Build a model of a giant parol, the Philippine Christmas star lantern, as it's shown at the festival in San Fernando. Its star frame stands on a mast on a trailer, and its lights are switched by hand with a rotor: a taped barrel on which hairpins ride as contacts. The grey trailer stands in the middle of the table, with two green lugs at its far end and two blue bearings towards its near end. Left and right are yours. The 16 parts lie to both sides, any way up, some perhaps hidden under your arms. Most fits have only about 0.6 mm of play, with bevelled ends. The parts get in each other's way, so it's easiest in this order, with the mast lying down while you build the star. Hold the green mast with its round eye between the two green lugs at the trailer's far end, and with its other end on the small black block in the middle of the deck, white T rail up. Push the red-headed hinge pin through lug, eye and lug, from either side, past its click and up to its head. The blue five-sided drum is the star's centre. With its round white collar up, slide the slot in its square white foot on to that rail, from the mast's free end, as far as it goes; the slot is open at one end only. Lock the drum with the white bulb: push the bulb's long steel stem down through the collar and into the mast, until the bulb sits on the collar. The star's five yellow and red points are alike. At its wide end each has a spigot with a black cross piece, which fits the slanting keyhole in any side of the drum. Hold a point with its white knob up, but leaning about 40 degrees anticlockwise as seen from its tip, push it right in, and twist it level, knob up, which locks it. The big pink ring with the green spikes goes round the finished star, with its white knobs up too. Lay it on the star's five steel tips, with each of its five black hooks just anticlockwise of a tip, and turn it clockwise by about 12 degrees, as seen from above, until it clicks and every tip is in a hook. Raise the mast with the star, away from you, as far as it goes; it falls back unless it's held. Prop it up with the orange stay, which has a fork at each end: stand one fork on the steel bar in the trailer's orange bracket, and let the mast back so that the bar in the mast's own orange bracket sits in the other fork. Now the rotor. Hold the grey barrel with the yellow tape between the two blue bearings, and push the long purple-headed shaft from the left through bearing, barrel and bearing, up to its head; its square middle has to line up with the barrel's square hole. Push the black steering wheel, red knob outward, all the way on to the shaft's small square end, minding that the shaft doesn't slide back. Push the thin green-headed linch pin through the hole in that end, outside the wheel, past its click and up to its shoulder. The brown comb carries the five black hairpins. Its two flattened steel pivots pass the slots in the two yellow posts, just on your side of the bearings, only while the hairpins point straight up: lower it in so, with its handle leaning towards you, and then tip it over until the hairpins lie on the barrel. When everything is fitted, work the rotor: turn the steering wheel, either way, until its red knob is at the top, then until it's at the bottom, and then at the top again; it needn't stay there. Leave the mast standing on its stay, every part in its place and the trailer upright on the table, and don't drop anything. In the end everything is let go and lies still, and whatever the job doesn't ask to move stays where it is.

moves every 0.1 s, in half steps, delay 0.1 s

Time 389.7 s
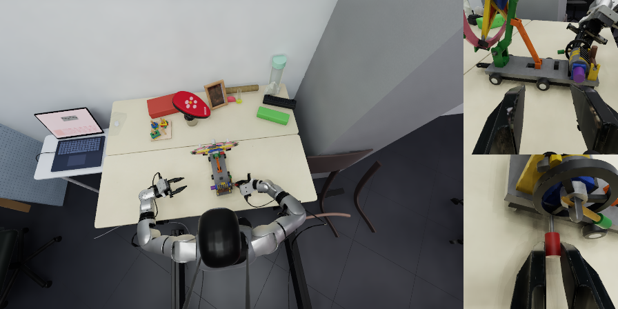C567 R504743306418555514482451585011e564695267 L445717303589515542543499410038e419699242

R503490476
R503486478
R502482482
R502480486
R502478488
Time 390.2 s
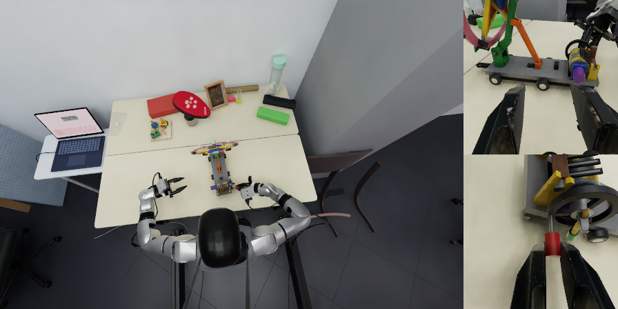C567 R505740302418555514481450585011e567692265 L445717303589515542543499410038e419699242

R499476494
R498474498
R498476502
R497474506
R497476512
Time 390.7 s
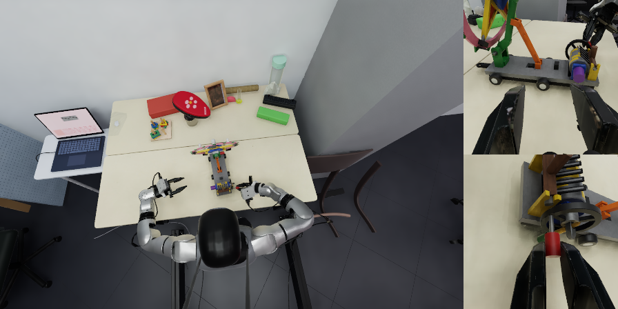C567 R505734301418555514481450585011e568688264 L445717303589515542543499410038e419699242

R494476515
R493480521
R493480525
R492486529
R492490531
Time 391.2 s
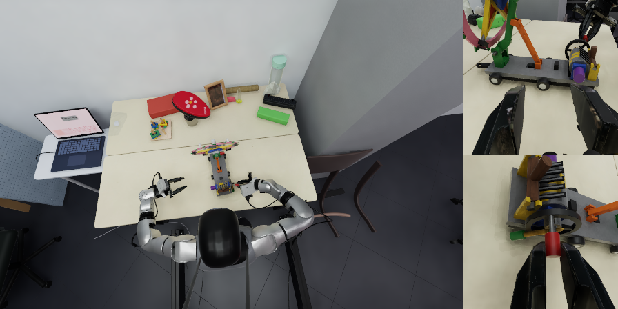C567 R504731304418556513480451585011e568687265 L445717303589515542543499410038e419699242

R492498531
R492504529
R495508524
R496510520
R496510516
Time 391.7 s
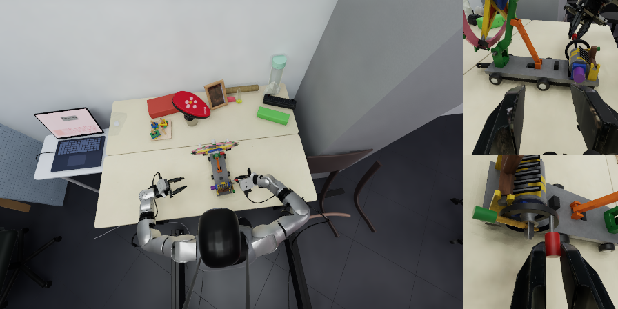C567 R503730310418555514481450585011e565689269 L445717303589515542543499410038e419699242

R496514514
R497514512
R497516510
R497512508
R498508504
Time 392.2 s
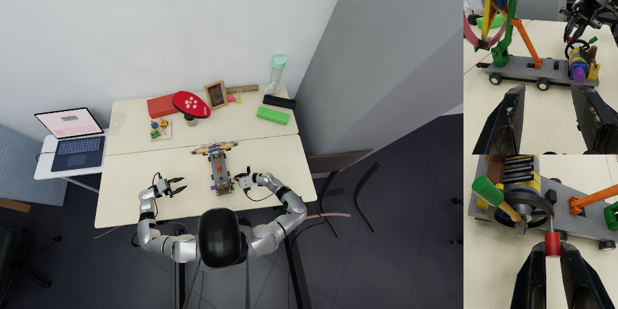C567 R502733313417555514482450585011e564692270 L445717303589515542543499410038e419699242

R498504500
R498504500
hold
hold
hold
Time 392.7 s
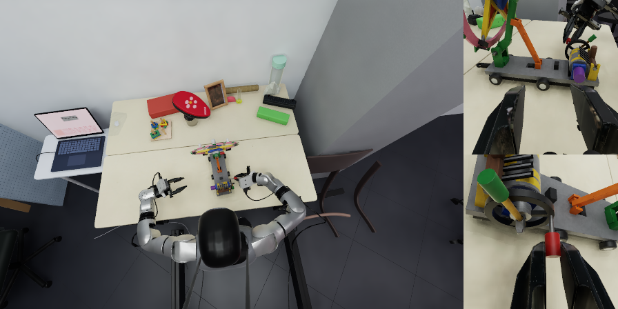C567 R502733313418555514482450585011e563692270 L445717303589515542543499410038e419699242

hold
R498502500500498498522
R498500500500498500522
R502500500500500498517
R507498505
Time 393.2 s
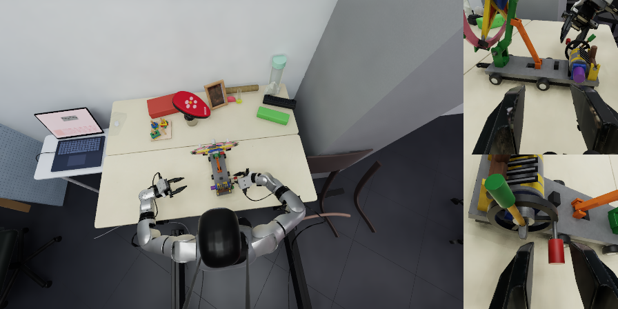C567 R501734312417555513480450585031e563692271 L445717303589515542543499410038e419699242

R507500505
R505500505
R503498504
R503498504
hold
hold
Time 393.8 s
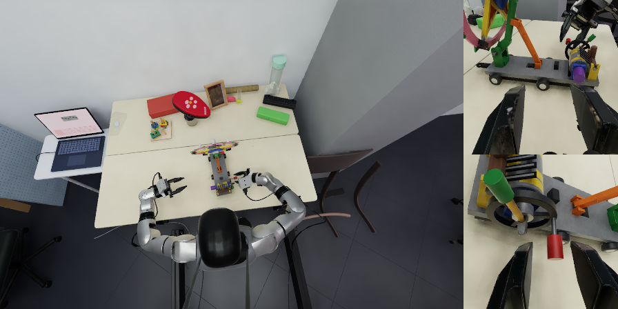C567 R502734313418555514480450585032e563692270 L445717303589515542543499410038e419699242

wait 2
R519488496
R537476493
R546466486
R540462483
R524474487
R505486491
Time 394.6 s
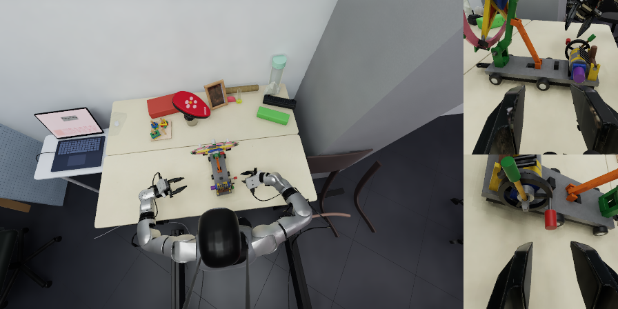C567 R511728312419557515481450584032e567687267 L445717303589515542543499410038e419699242

R497498494
R499500496
R499500496
hold
hold
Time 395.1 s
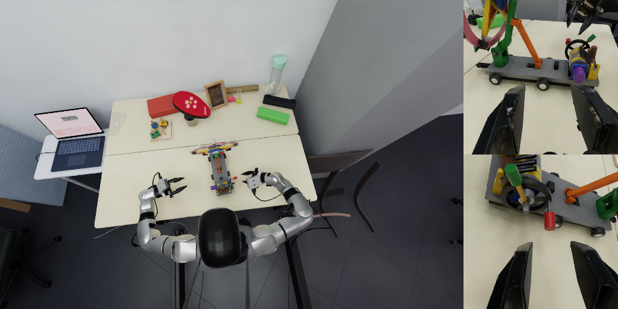C567 R511727311418556514481450584032e568686266 L445717303589515542543499410038e419699242

hold
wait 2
R492494481506498503500
R485490460509496507500
R473486446515492510500
R467486445517492512500
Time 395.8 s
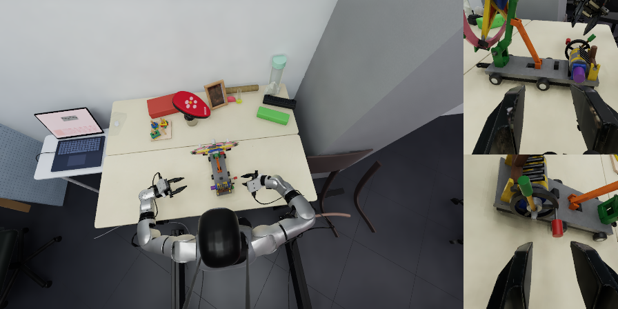C567 R510727307417553515482448583032e569685264 L445717303589515542543499410038e419699242

R468486454515492512500
R475488461513494510500
R483492476509496505500
R483502488506498503500
R482508498
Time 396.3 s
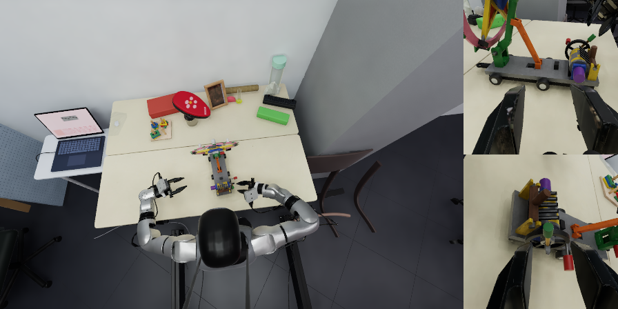C567 R505724299412545516483439577032e571683261 L445717303589515542543499410038e419699242

R482512502
R488510500
R488512498
R486512498
R484512500
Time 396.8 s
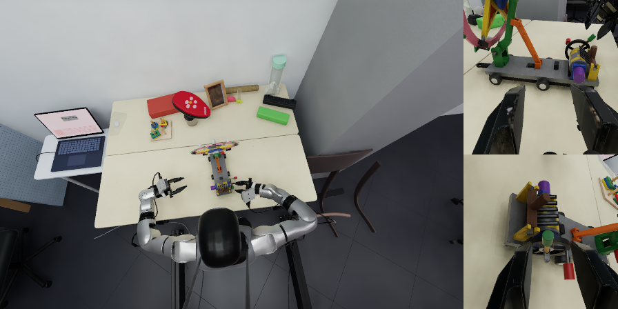C567 R502725299412545517483438577032e570685262 L445717303589515542543499410038e419699242

R486512500
R490510499
R496508499
R498506498
R496504498
